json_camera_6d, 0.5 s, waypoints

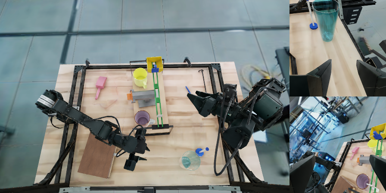R 174 -6 611, -75 -46 46, 57 -12 81, 80. L 5 267 808, 71 51 48, -30 84 -45, 38. Camera 1036, -2 -40 -92
{"right": {"position": [0.174, -0.006, 0.611], "rotation": [0.319, -0.878, -0.357, 0.573, -0.122, 0.811], "gripper": 0.080}, "left": {"position": [0.005, 0.267, 0.808], "rotation": [0.631, -0.178, -0.756, -0.302, 0.840, -0.450], "gripper": 0.038}}

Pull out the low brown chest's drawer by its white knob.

{"right": {"position": [0.174, -0.005, 0.611], "rotation": [0.320, -0.878, -0.356, 0.573, -0.120, 0.811], "gripper": 0.081}, "left": {"position": [-0.118, 0.302, 0.898], "rotation": [0.940, 0.065, -0.334, -0.215, 0.875, -0.433], "gripper": 0.037}}
